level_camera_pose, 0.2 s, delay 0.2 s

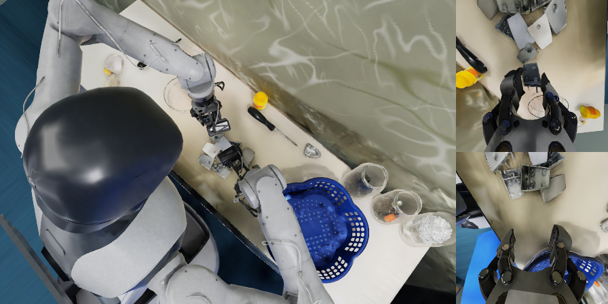R 63 1049 219, -10 96 26, 84 -6 54, 70. L -64 1041 419, 11 97 -20, -94 4 -34, 32. Camera 1137, 0 96 28, 100 0 0
R516762305490596526584494554070 L484760355511597480406504466032

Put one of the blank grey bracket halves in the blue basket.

R509766318494597524581491557071 L473759367513598483415502448000
